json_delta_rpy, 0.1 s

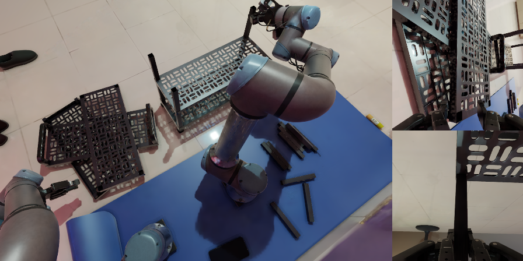R 610 -650 351, 86 3 -51, -3 100 1, 22. L 369 403 123, 3 -81 -59, -9 -59 80, 48. Camera -2 24 1003, 34 -20 -92, -51 -86 0

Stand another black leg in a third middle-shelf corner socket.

{"right": {"position": {"x": 0.3, "y": 0.2, "z": -0.9}, "grip": 0.00}, "left": {"grip": 0.56}}
